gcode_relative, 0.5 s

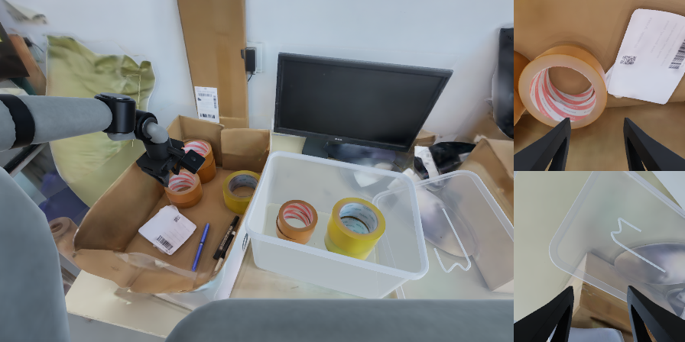R 266 -392 287, 0 0 -100, 89 46 0, 44. L 513 285 136, 1 0 -100, -93 37 -1, 44. Base. Camera 64 58 620, 70 0 -72, 0 -100 0

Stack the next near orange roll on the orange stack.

T1 G91 G1 X0.0 Y0.0 Z0.0 A0.0 B0.0 C0.0 S45.4
T2 G91 G1 X-1.3 Y11.2 Z-69.7 A0.2 B0.8 C0.1 S43.5
